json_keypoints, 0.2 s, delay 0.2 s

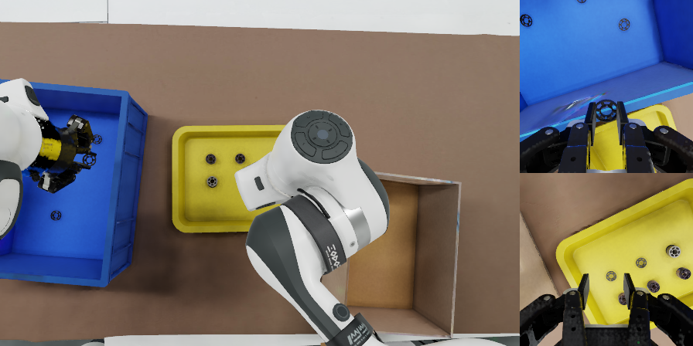R 464 -57 162, -19 7 -98, 41 91 -2, 43. L 534 305 220, 1 1 -100, 92 -40 0, 24. Camera 457 2 862, 8 -4 -100, 0 -100 4
{"right": {"points": [486.8, -65.5, 280.0, 451.2, -86.2, 162.9, 477.4, -28.4, 161.9]}, "left": {"points": [533.0, 303.7, 340.4, 554.0, 296.8, 220.4, 514.0, 314.1, 220.4]}}

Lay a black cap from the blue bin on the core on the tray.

{"right": {"points": [453.5, -142.8, 322.7, 415.2, -152.3, 205.1, 455.5, -104.0, 204.9]}, "left": {"points": [522.6, 227.2, 338.1, 529.6, 220.1, 218.1, 514.8, 233.6, 218.1]}}
